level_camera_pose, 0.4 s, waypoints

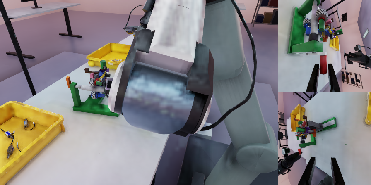R -17 333 928, -45 79 -42, 31 58 75, 36. L -52 387 651, -35 44 83, 13 -85 51, 18. Camera 538, 0 54 84, 100 1 0
R496583482455579458531558575036 L487597413465544583513415551018

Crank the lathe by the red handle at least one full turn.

L488597415466542584514414549000
